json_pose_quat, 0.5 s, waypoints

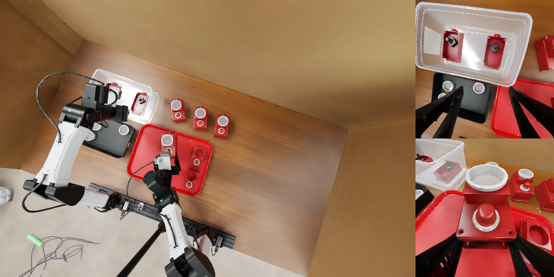R 309 48 105, 75 27 -61, 35 -94 2, 67. L 426 316 189, 29 15 -95, 19 -98 -10, 77. Camera 365 -132 944, 10 4 -99, 34 -94 0
{"right": {"position": [0.309, 0.048, 0.105], "rotation": [0.069, -0.881, -0.166, -0.438], "gripper": 0.067}, "left": {"position": [0.426, 0.316, 0.189], "rotation": [0.064, -0.983, -0.085, -0.151], "gripper": 0.077}}

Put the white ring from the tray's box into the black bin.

{"right": {"position": [0.264, 0.160, 0.105], "rotation": [0.093, -0.866, -0.157, -0.466], "gripper": 0.026}, "left": {"position": [0.381, 0.252, 0.207], "rotation": [0.030, -0.980, -0.150, -0.126], "gripper": 0.078}}
